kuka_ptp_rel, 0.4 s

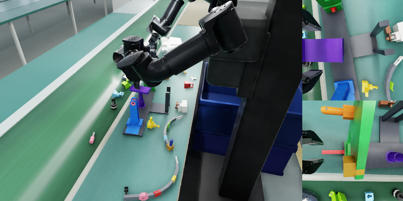R joints 79 -129 -33 -99 -39 11 30, 390 -277 94, -3 26 -96, 99 11 0, 32. L joints -58 18 -80 -85 -33 -30 -86, 386 -21 152, 0 0 -100, 9 100 0, 85. Camera 52 989 788, 21 -79 -57, -97 -26 0

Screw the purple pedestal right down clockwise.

R: GRIP(32.3)
L: PTP_REL {A1 0.64, A2 -0.94, A3 -0.97, A4 2.96, A5 -2.09, A6 -1.66, A7 2.49}
L: GRIP(84.7)
